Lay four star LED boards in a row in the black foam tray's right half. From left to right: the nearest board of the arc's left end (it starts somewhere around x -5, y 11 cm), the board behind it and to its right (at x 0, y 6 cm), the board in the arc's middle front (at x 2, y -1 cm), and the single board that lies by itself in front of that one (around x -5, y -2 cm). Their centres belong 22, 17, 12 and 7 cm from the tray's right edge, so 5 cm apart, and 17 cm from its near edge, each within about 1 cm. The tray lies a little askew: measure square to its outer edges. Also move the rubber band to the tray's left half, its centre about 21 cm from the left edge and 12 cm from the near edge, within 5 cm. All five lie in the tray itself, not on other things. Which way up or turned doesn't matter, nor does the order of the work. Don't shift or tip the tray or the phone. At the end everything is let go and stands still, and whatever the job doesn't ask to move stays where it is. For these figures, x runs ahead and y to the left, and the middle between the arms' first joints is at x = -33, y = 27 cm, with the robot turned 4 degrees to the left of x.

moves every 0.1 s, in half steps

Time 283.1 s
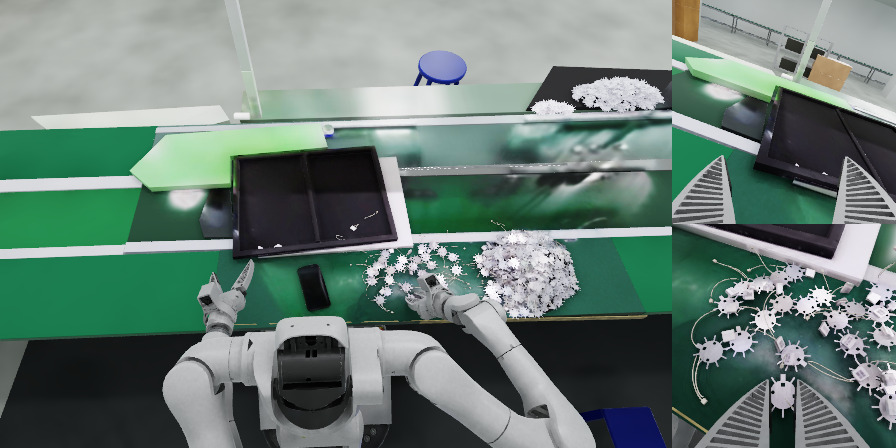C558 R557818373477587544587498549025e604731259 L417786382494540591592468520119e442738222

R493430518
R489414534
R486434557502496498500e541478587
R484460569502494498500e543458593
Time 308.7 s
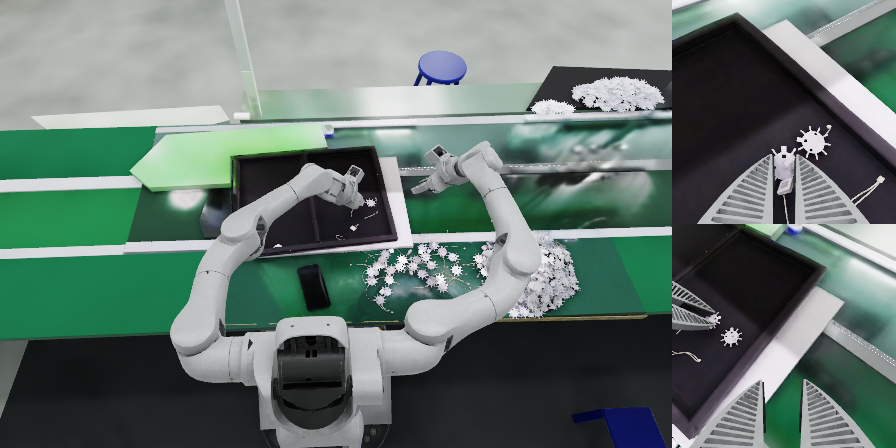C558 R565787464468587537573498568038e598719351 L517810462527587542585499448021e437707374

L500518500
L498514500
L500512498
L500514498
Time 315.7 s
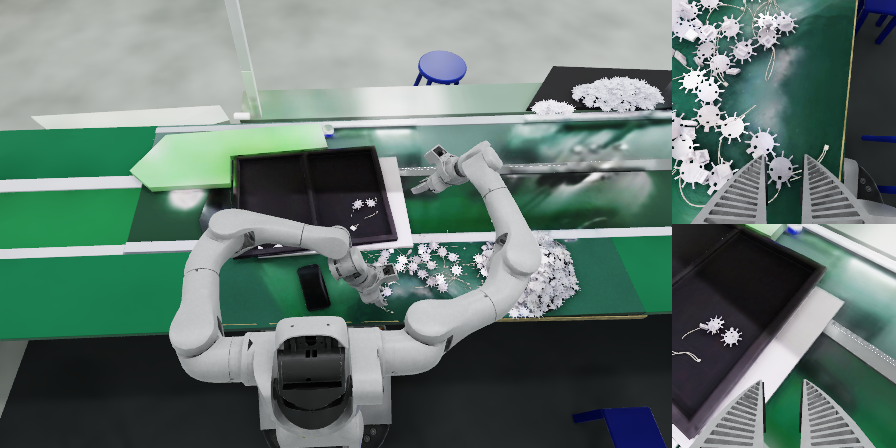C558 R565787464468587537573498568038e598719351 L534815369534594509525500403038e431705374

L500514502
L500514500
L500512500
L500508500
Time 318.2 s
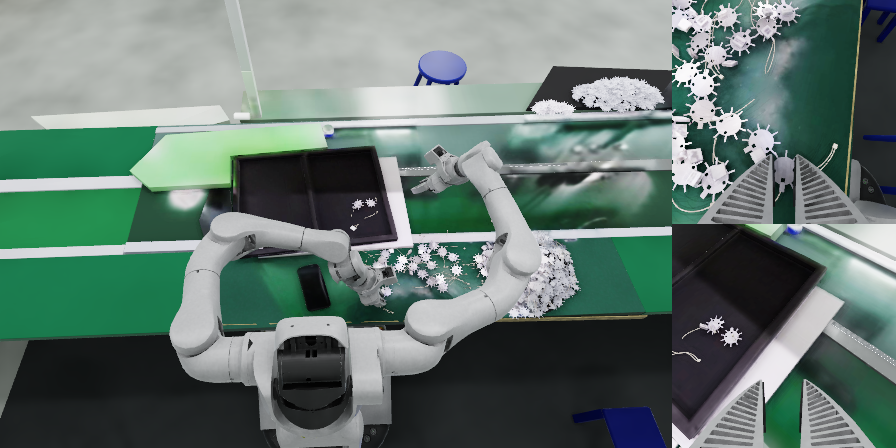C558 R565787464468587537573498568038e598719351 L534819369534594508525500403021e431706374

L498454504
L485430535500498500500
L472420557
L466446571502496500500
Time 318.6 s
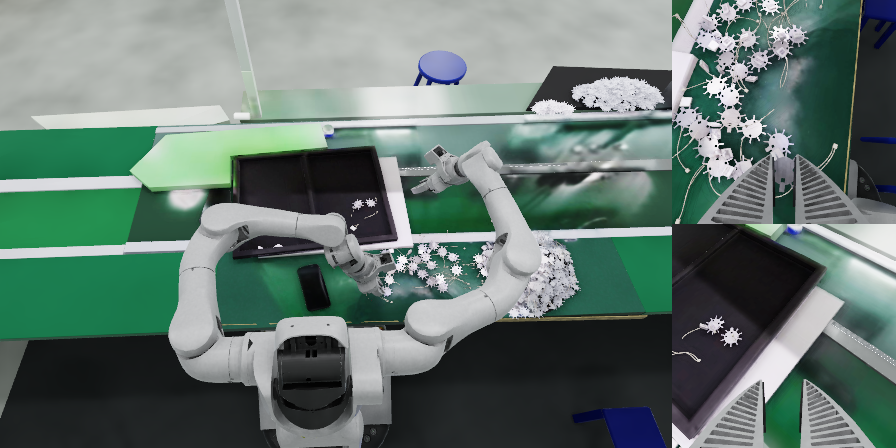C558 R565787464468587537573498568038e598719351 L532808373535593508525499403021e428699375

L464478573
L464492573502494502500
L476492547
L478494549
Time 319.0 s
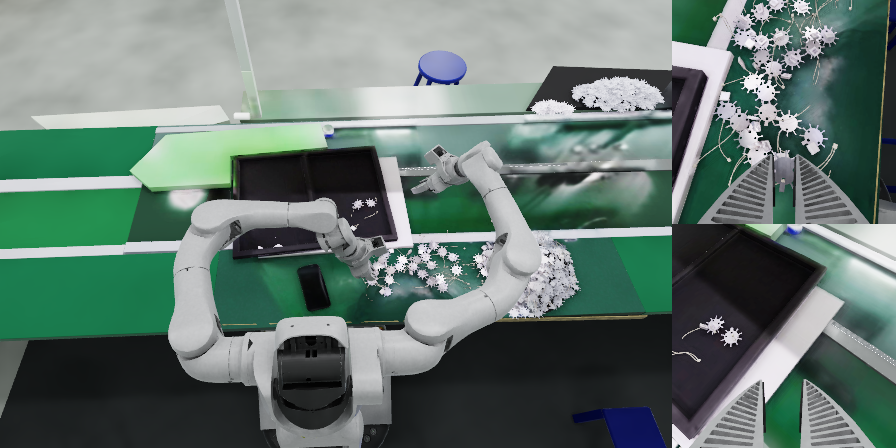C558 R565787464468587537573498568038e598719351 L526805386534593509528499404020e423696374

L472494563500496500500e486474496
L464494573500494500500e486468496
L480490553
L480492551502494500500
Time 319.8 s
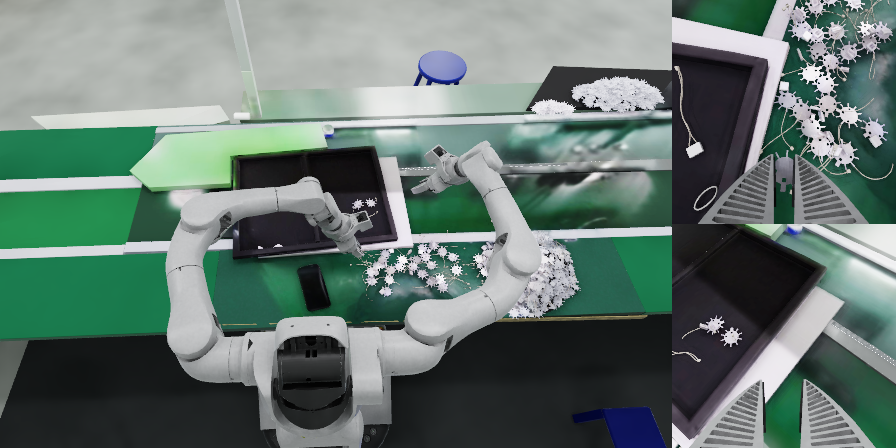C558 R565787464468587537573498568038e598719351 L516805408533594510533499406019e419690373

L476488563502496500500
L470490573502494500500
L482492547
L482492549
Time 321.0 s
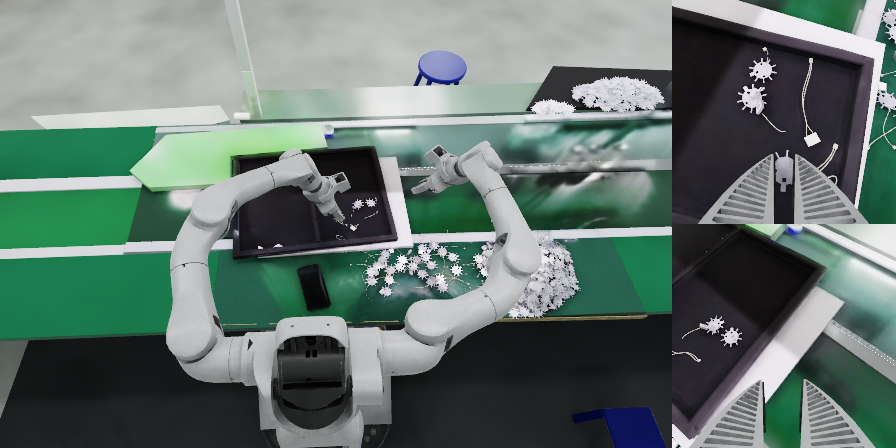C558 R565787464468587537573498568038e598719351 L499804443532594514542499409019e427687373

L486490549502496498500e516508501
L478492559502492498500e526514501
L476508557500492500500
L482514549500494500500
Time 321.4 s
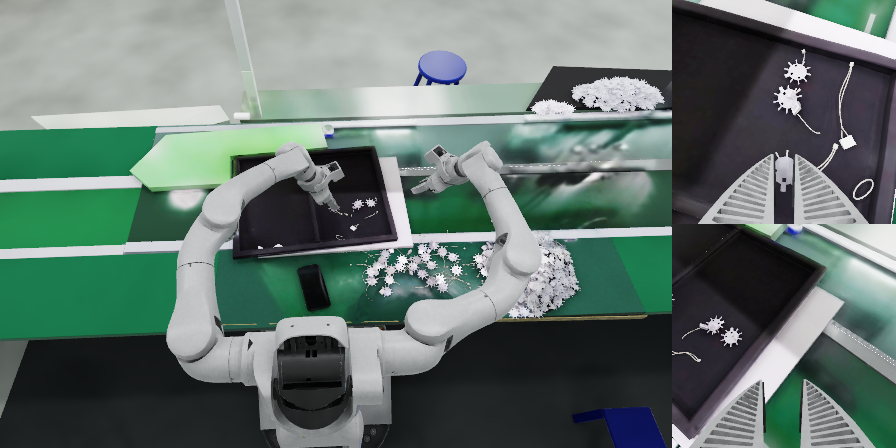C558 R565787464468587537573498568038e598719351 L494804454531594516546499411019e433690374

L495508526
L499516516
L497524516
L496524512
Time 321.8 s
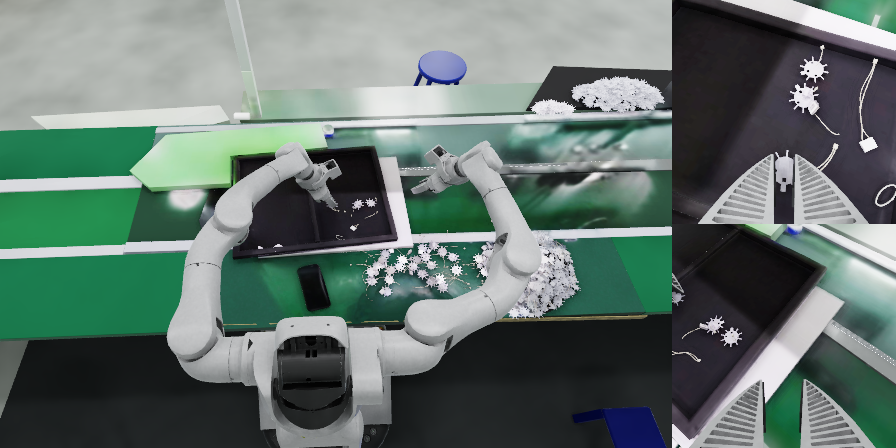C558 R565787464468587537573498568038e598719351 L493807459531594516547499412019e439693374

L502520506
L502518504
L502516502
L502514500
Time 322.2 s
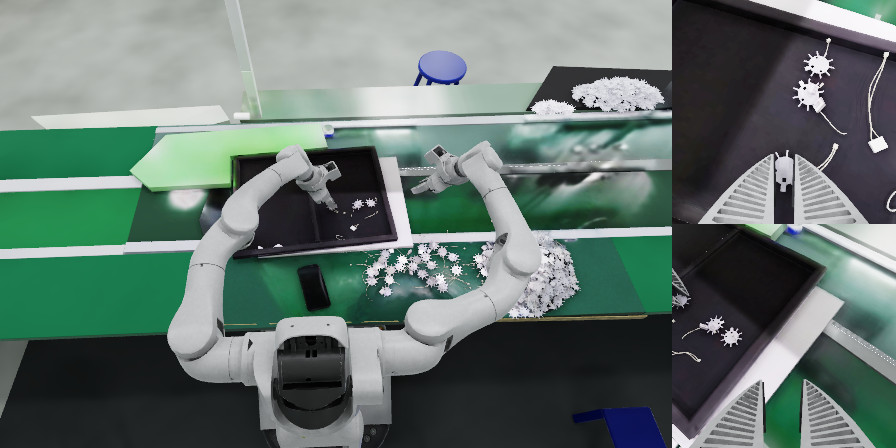C558 R565787464468587537573498568038e598719351 L492811460532593516547499412019e442696373

L502510500
L500508500
L500508500
L500510500
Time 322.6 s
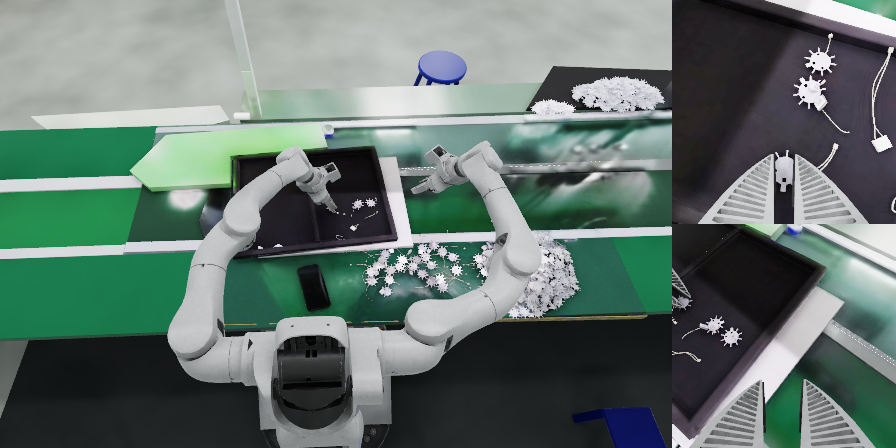C558 R565787464468587537573498568038e598719351 L492813460532593516547499412016e443698373

L502508500
L502504500
hold
hold
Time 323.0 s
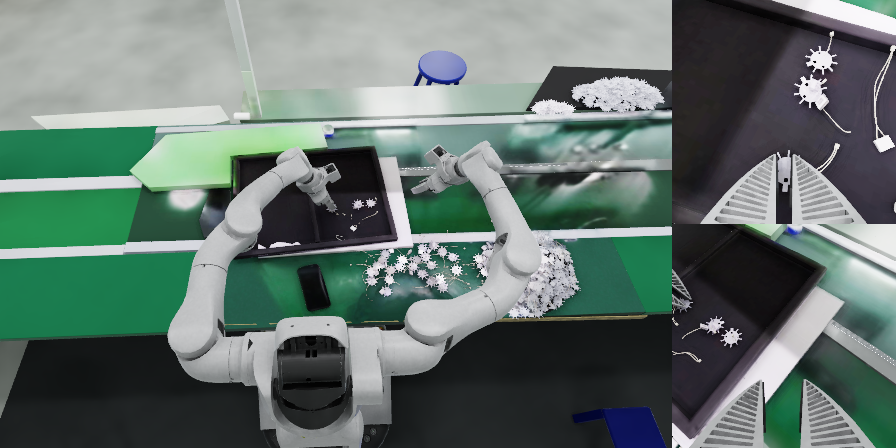C558 R565787464468587537573498568038e598719351 L492813460532593516547499412014e443698373

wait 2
L502496500
L502490500
L500476500
L500464500
L500472504
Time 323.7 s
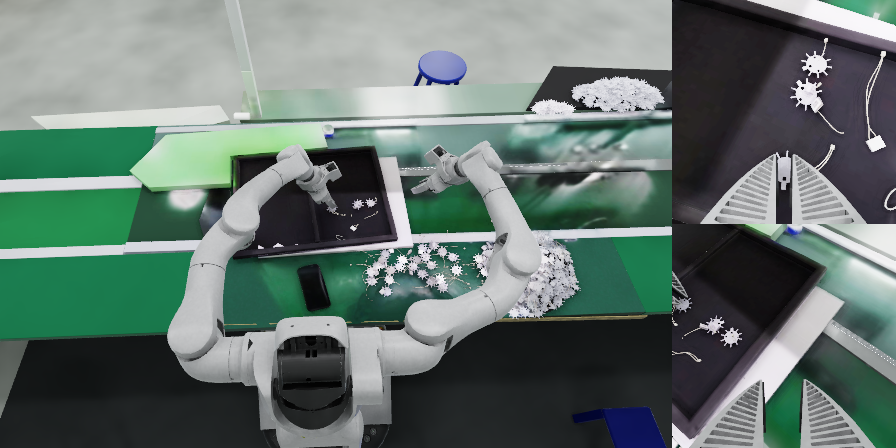C558 R565787464468587537573498568038e598719351 L493810459531594516547499411014e442696373

L500486504
L500494502
L500494502
L500494502
L500494502
L500494502
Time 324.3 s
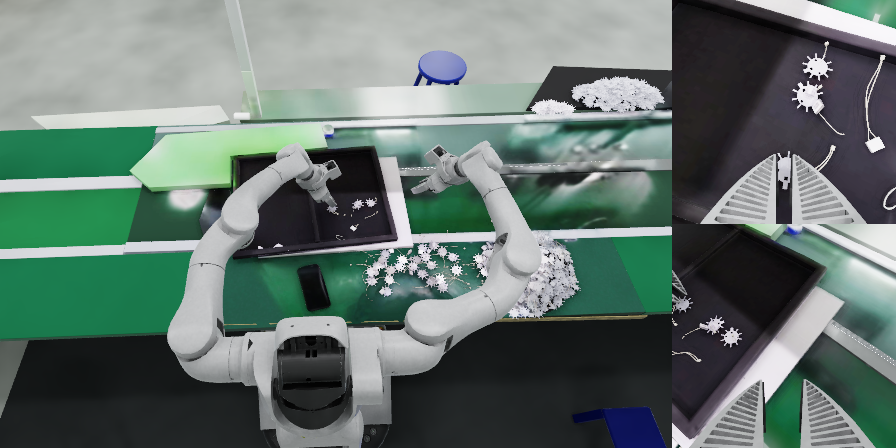C558 R565787464468587537573498568038e598719351 L493809460531594516547499412014e442695373

hold
hold
hold
hold
L506480490500500500526
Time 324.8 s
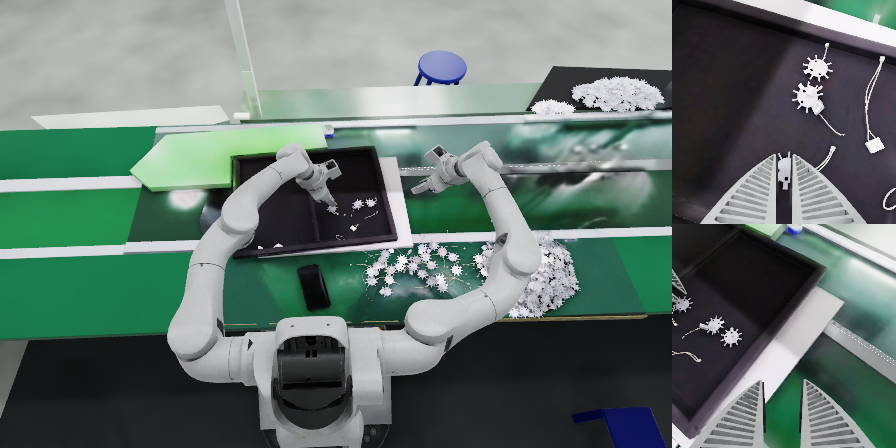C558 R565787464468587537573498568038e598719351 L493808459532593516547499412020e441694373

L511460482500500500526
L519468463500506500513
L526486447502510500500
L530496437500512500500
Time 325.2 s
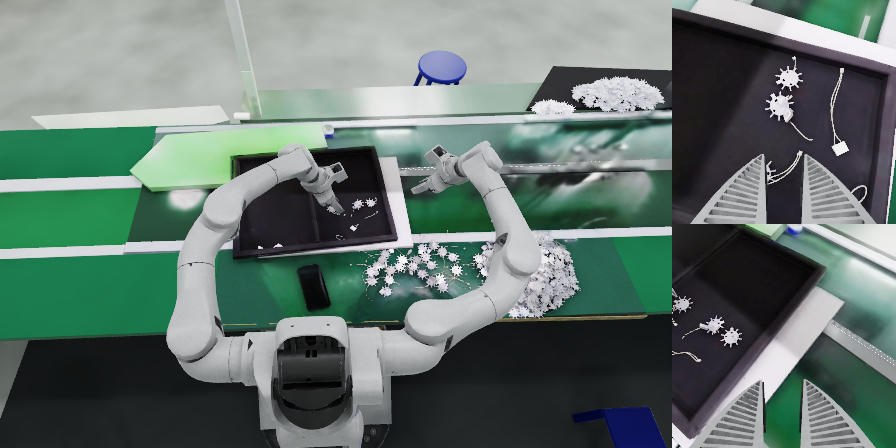C558 R565787464468587537573498568038e598719351 L499803450533593515543499410038e432689374

L528498437500512500500
L532500439500512500500
L532502437500512500500
L521502459500508500500e480510501
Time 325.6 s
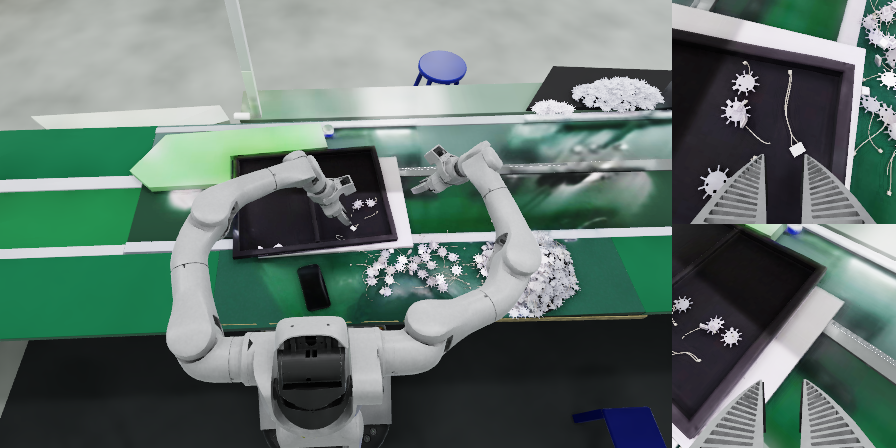C558 R565787464468587537573498568038e598719351 L505802439534593512535499406038e426687373

L521502459500508500500e482512501
L524512441498510502500
L534510431498512500500
L523506455500508500500
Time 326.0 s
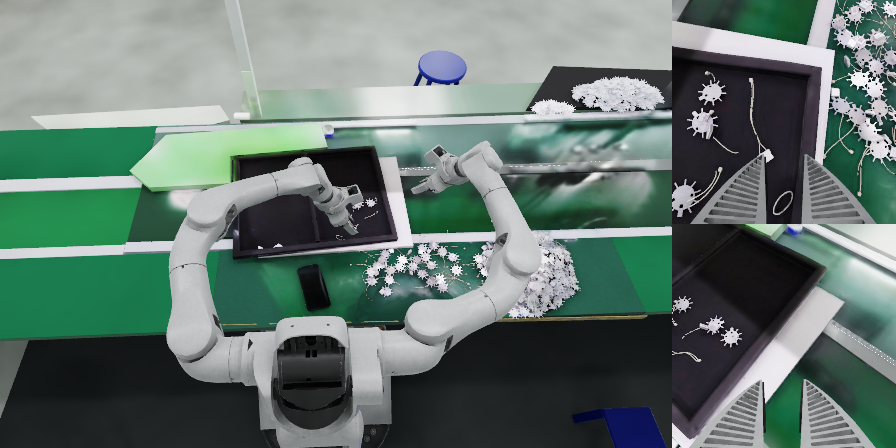C558 R565787464468587537573498568038e598719351 L511803429535593510529499404038e424688373

L521508455500508500500
L530506443500512500500
L536506431498514500500
L525506455498508500500
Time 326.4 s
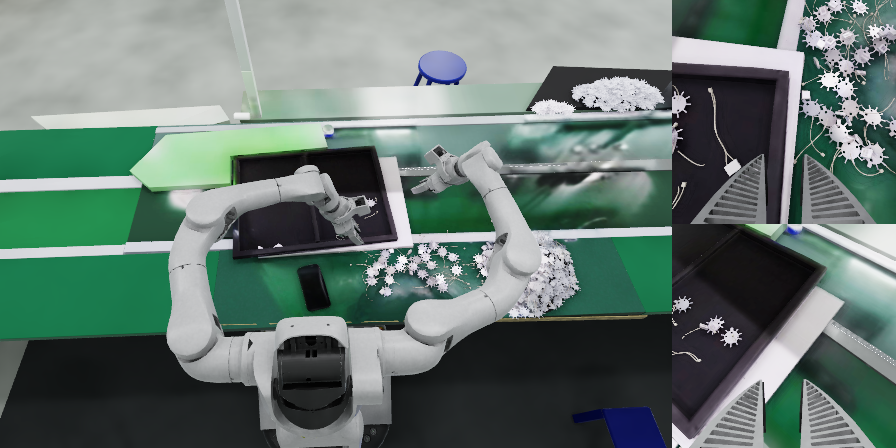C558 R565787464468587537573498568038e598719351 L516803419536593508522499403038e423689373

L524506453500508500500e498514502
L532506441500512498500e500516502
L536510429498514498500
L521508457500508500500
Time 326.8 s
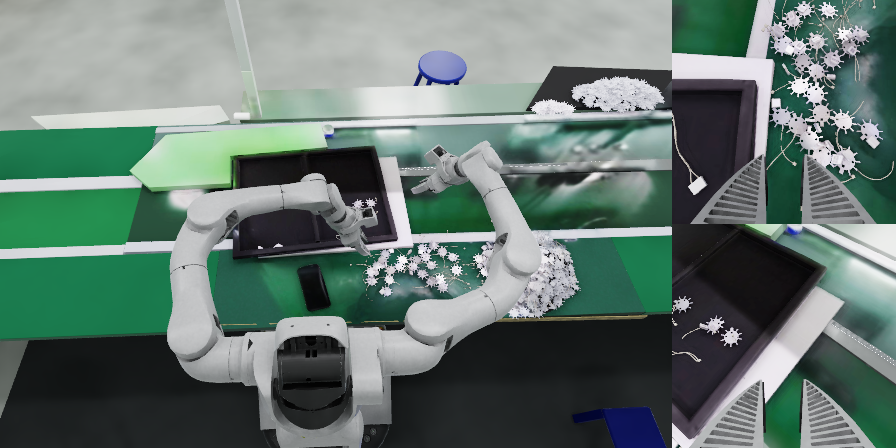C558 R565787464468587537573498568038e598719351 L522803409537593505515500401038e423691374

L525506457500508500500
L532506443498512500500
L534506437498514500500
L534504437500514500500
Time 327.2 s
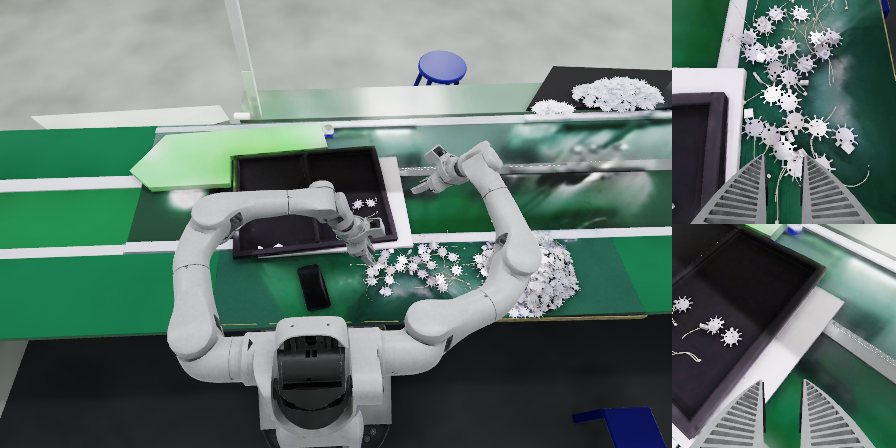C558 R565787464468587537573498568038e598719351 L528804399537593503508500400038e426691374

L538504433500516498500
L528506447500514498500
L530504449500514500500
L536504443500518500500e530494499
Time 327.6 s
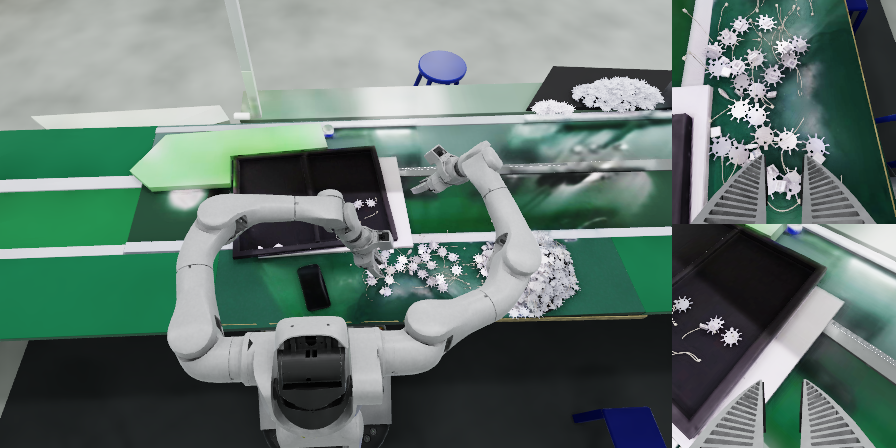C558 R565787464468587537573498568038e598719351 L534804388538593498498499400038e429692374

L534510439500522498500
L532512451502520498500
L521508469500512500500
L515516477500508500500
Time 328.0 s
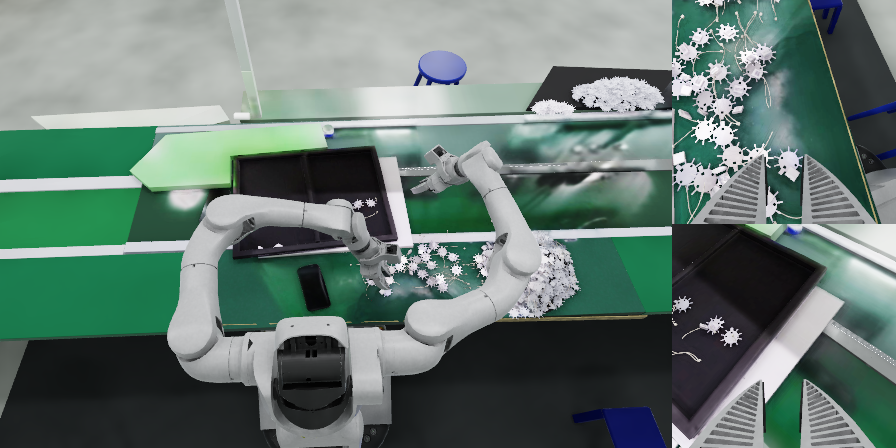C558 R565787464468587537573498568038e598719351 L538806379538592494487499401038e434692374

L512524486
L511524484
L510522488
L506522492
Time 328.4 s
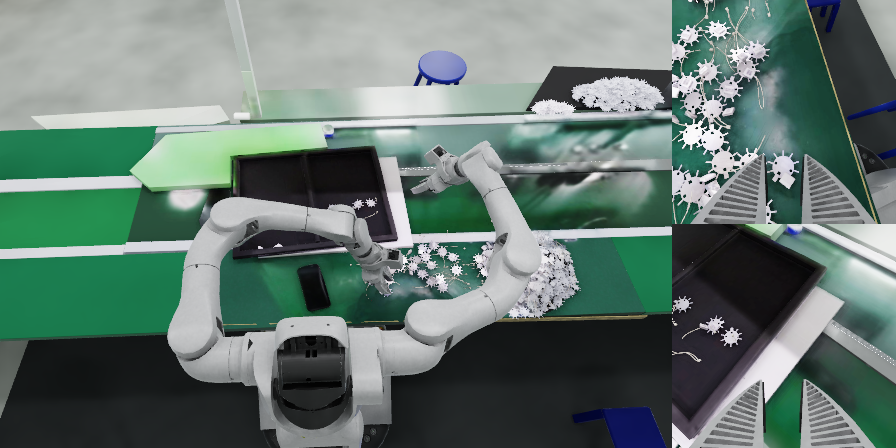C558 R565787464468587537573498568038e598719351 L540810377537593494486499401038e435694374

L506520496
L506516498
L504512498
L504512500
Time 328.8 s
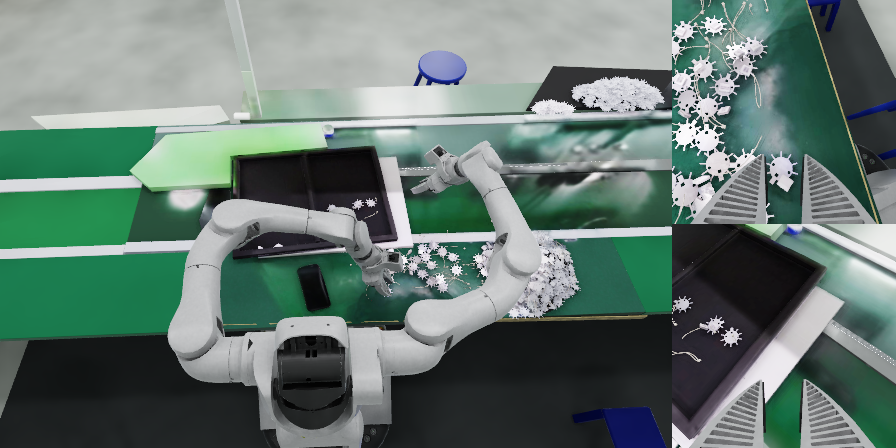C558 R565787464468587537573498568038e598719351 L540812377537592494486499401038e436696374

L504514500
L504514500
L502512500
L502508500
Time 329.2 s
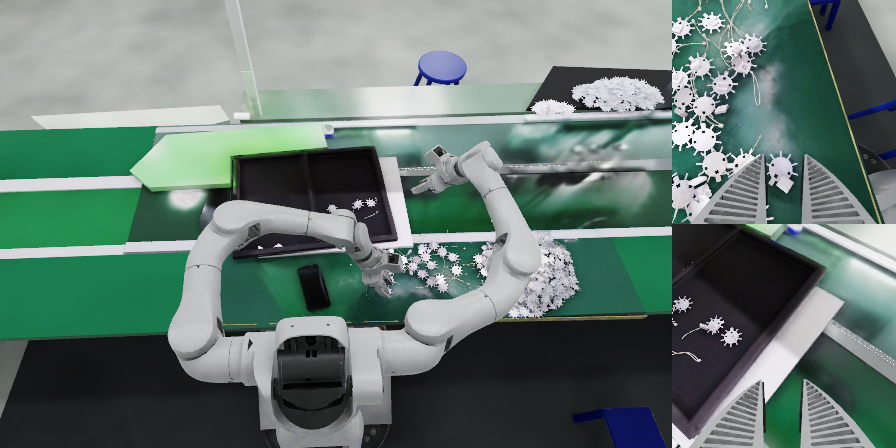C558 R565787464468587537573498568038e598719351 L540814376537592494486499401038e436697374

L502506500
L502504500
L502504500
hold
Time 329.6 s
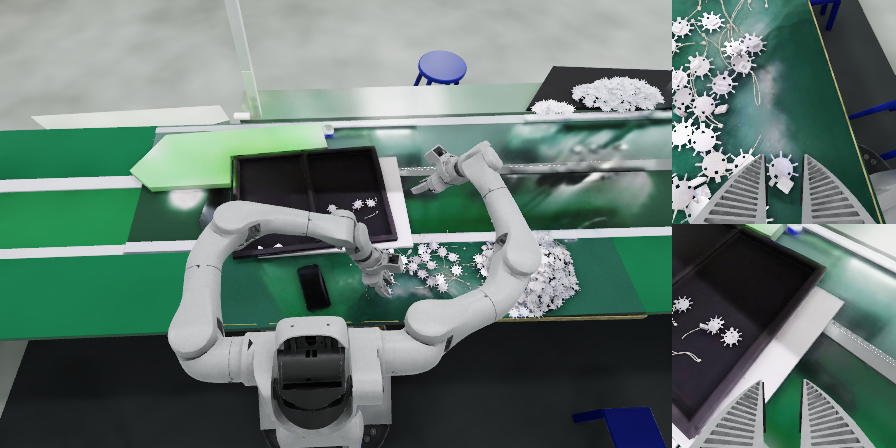C558 R565787464468587537573498568038e598719351 L540815376538592494486499401038e436697374

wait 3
L502508500
L500514500
L500514502
L500512502
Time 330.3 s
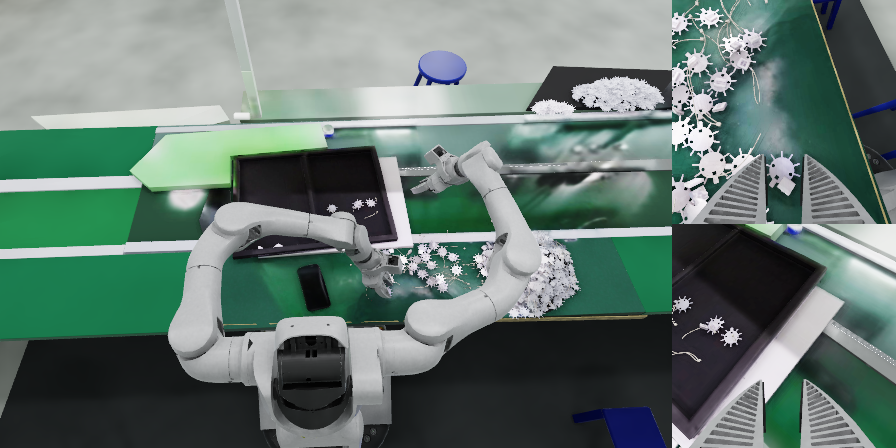C558 R565787464468587537573498568038e598719351 L540817377538592494486500401038e437698374

L500508500
L500508498
L500508500
L500510500
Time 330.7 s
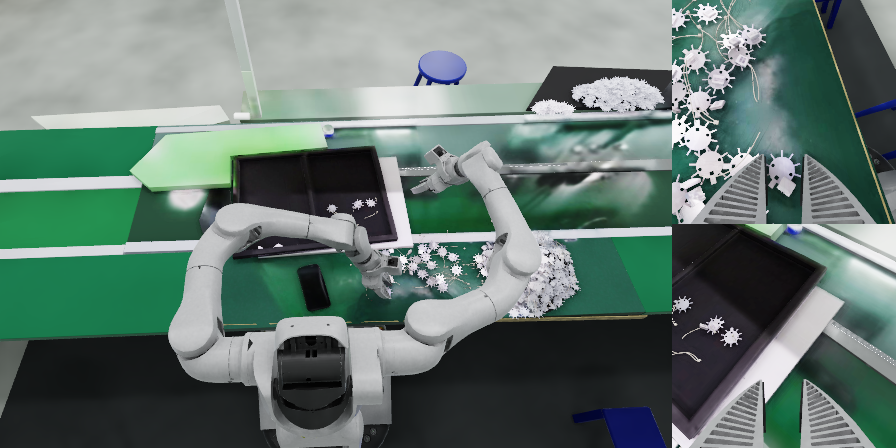C558 R565787464468587537573498568038e598719351 L540819377538592494486500401038e437699374

L500508500
hold
hold
hold
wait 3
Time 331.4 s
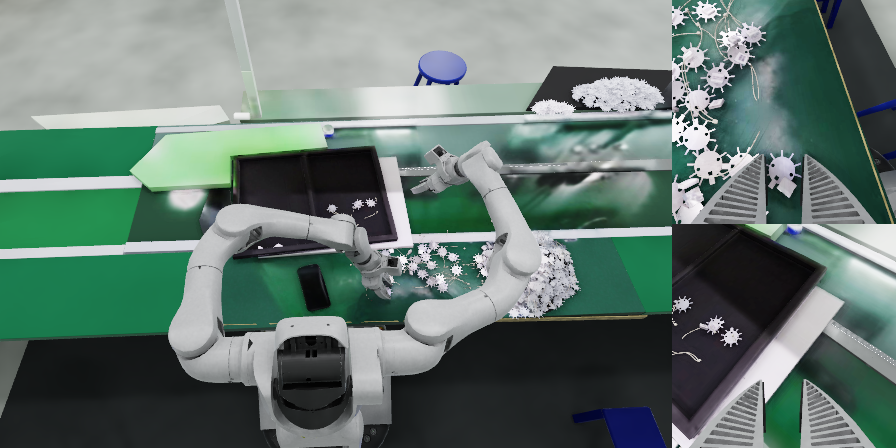C558 R565787464468587537573498568038e598719351 L540820377538592494486499401038e437700374

L500500500500502500477
L500500500500502500477
L500498500500500500491
L500498502500500500494
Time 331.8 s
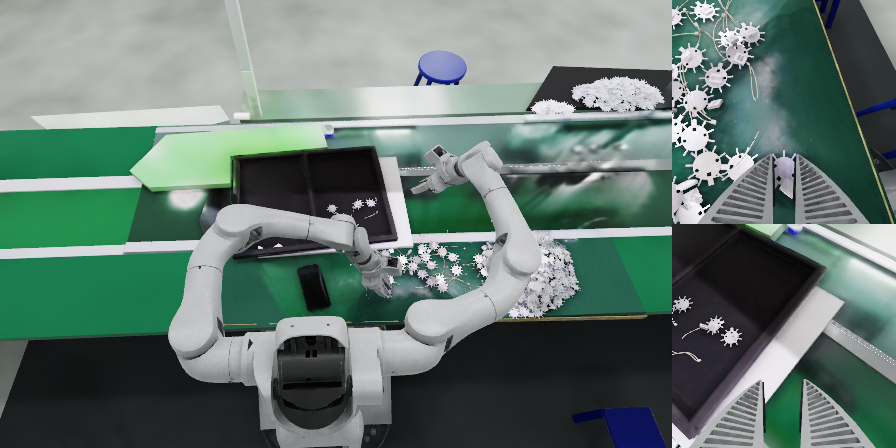C558 R565787464468587537573498568038e598719351 L540820377538592494485499401021e437699374

L500498500500500500494
L500498502500500500495
L500500500500500500505
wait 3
L498476502
L498450506
L485430535500496500500
L470424561500492500500
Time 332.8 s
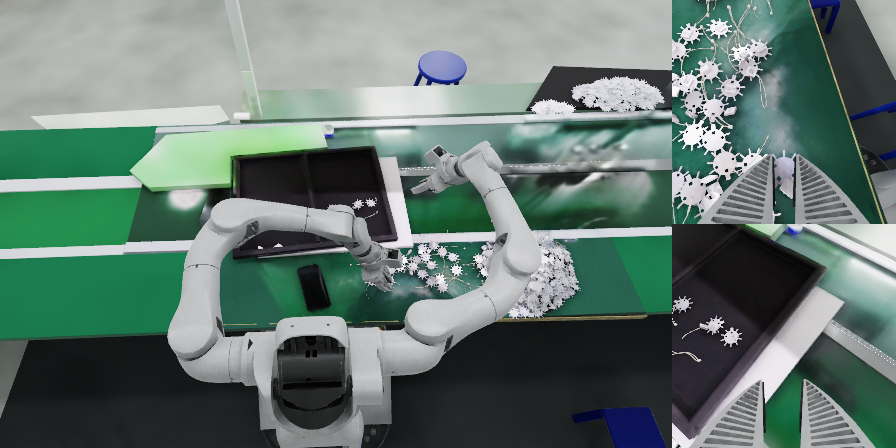C558 R565787464468587537573498568038e598719351 L539809380538592493486499401021e435694374

L466450575502488500500
L466480575502484500500e470496501
L466492573500484500500e472508501
L476500549500490500500
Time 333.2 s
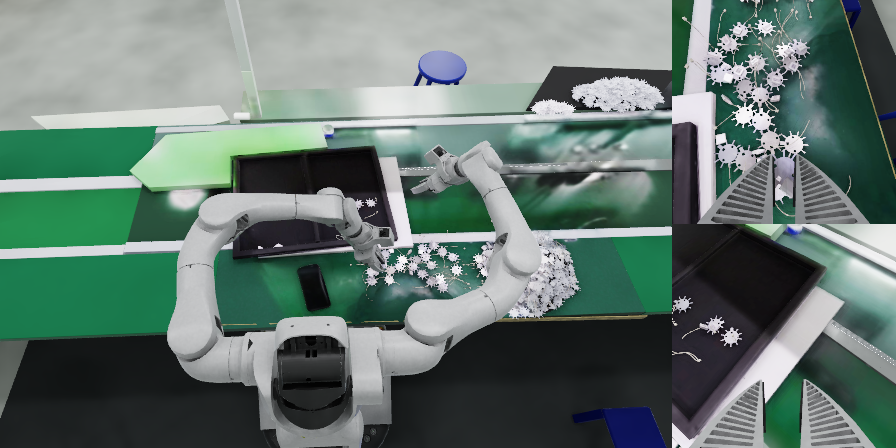C558 R565787464468587537573498568038e598719351 L534804393539592497495499400021e429691374

L476502549500490500500
L472502559500486500500
L468500573502484500500
L478500551500490500500
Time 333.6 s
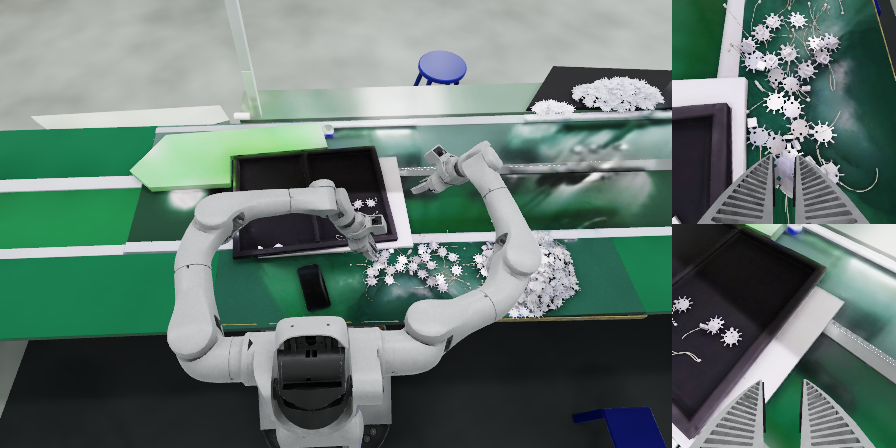C558 R565787464468587537573498568038e598719351 L529804404539592501504499400021e427691374

L478500551500490500500
L474498565502488500500
L468500573502484500500
L478500551502490500500e492512500
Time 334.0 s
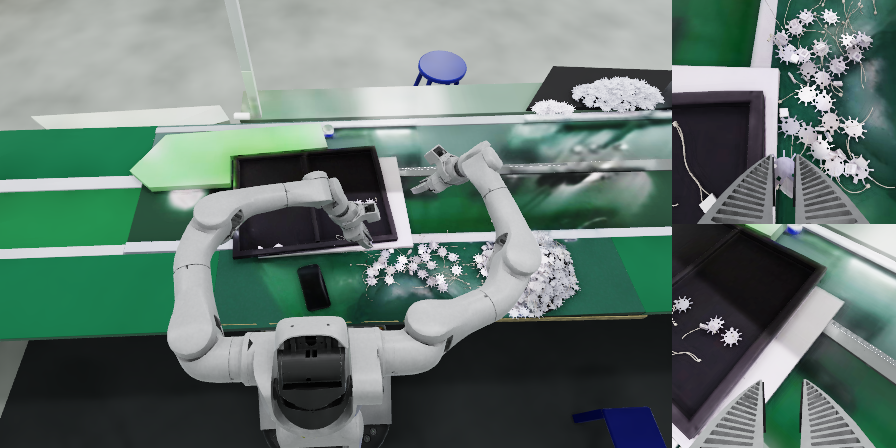C558 R565787464468587537573498568038e598719351 L525803416539592505512500401021e426691374

L478500551500490500500e492514500
L470504557498486500500
L466504567500484500500
L481502543500490500500
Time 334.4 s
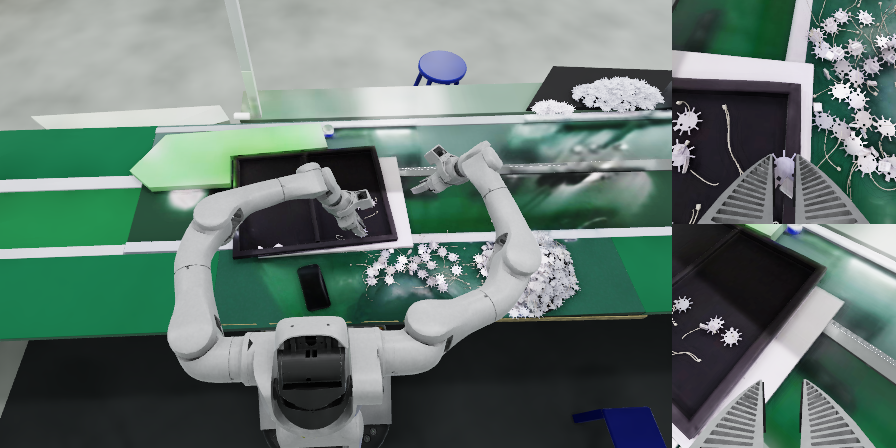C558 R565787464468587537573498568038e598719351 L519803427539592508521500402021e426693374

L483502543500490500500
L478502557500486498500
L474502561500486498500
L474502559500484500500
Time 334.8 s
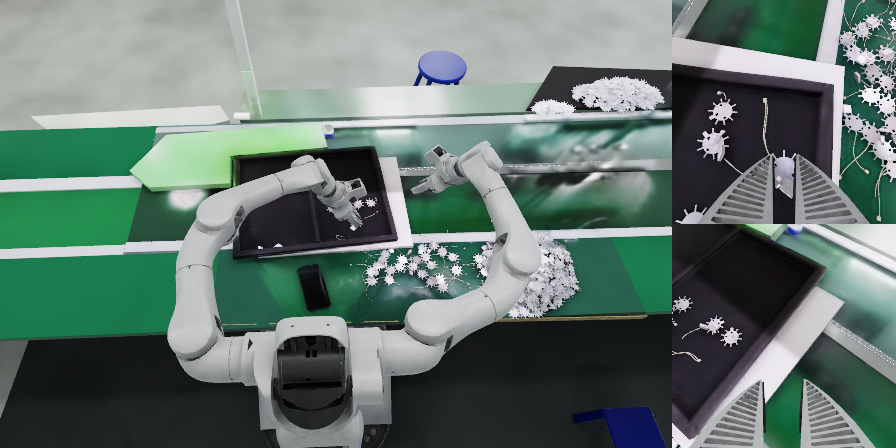C558 R565787464468587537573498568038e598719351 L515803438539591512530499405021e428693374

L472502565500482500500
L478504549500486500500
L478502551502484500500
L476502559500480500500
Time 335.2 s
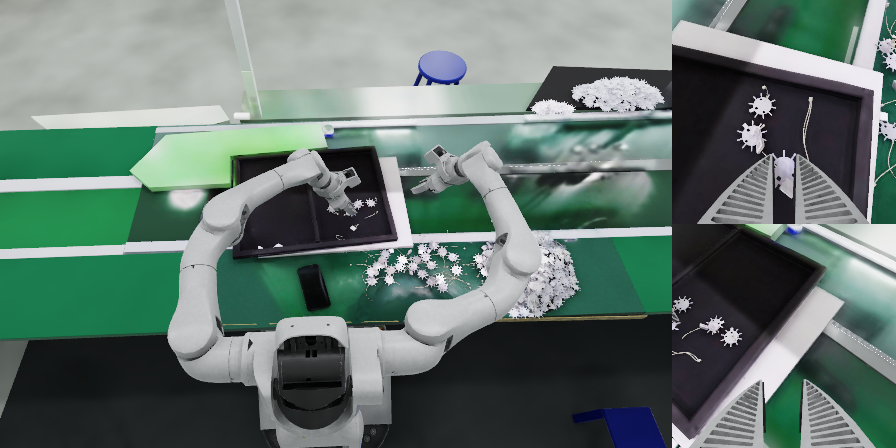C558 R565787464468587537573498568038e598719351 L510802450538591517542500409021e432694374

L483504539500486500500
L487510530500488500500e514518500
L481514541500482500500
L483520523498486500500
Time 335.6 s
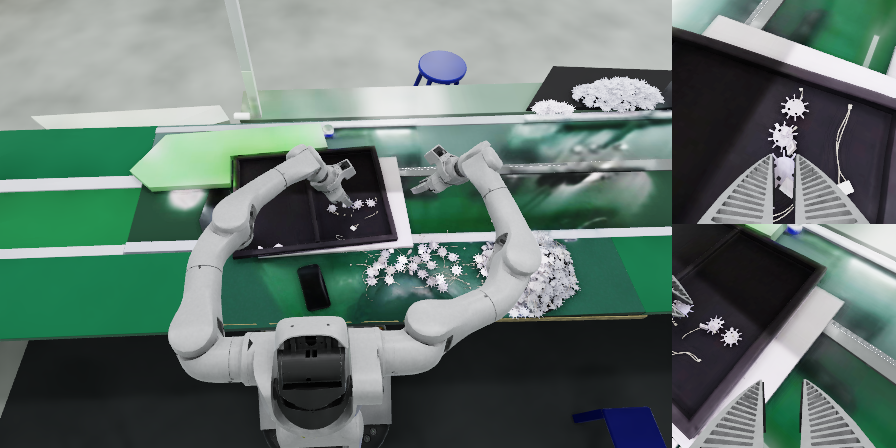C558 R565787464468587537573498568038e598719351 L507803457536591521551500414021e436696374

L488524514498494500500
L489530516498496500500
L492528514
L498524508
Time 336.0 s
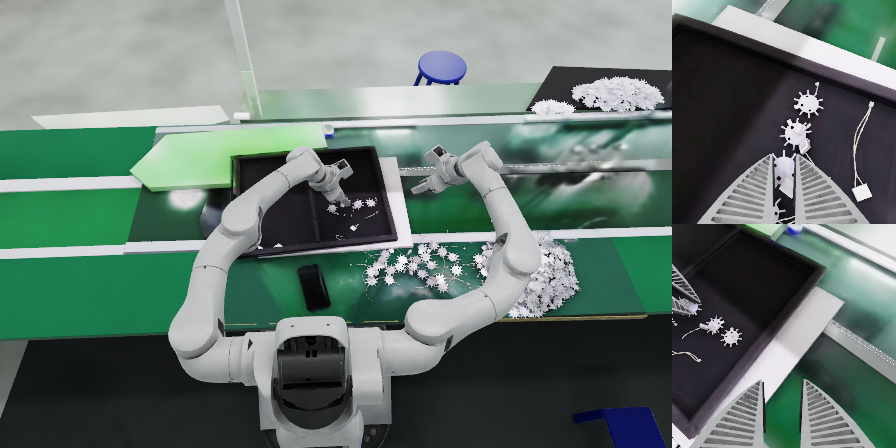C558 R565787464468587537573498568038e598719351 L505807461536591522553499415021e441698374

L498522504
L498522500e504514500
L498520500
L498518496
